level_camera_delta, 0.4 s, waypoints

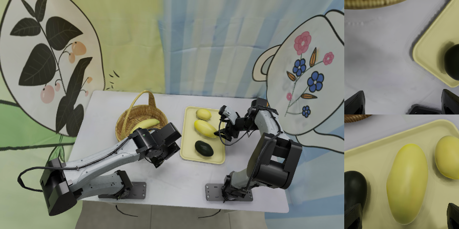R 239 764 394, -64 72 26, 45 7 89, 82. L 1 747 255, 29 94 18, 77 -34 53, 72. Camera 877, 2 86 51, 100 -2 0

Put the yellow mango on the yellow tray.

R506486499507498498501 L500500500500500500499
